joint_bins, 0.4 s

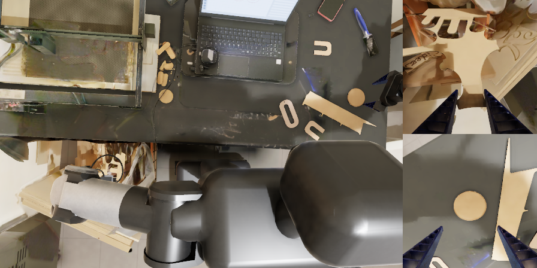R joints -30 -78 32 -59 -92 72 9, 322 -557 83, 0 0 -100, -90 45 0, 91. L joints -13 66 -103 -53 16 -1 97, -38 615 -154, -13 19 -97, -99 2 13, 45. Camera 159 202 992, 1 -9 -100, 0 -100 9

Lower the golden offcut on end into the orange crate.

128 128 128 128 128 128 128 226 128 63 132 164 135 197 142 0
